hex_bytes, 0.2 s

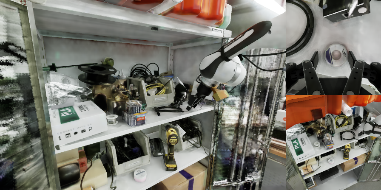R 273 241 761, -36 87 34, 73 3 69, 60. Camera 572, 0 21 98, 100 0 0

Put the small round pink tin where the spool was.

8008008008008008004FB
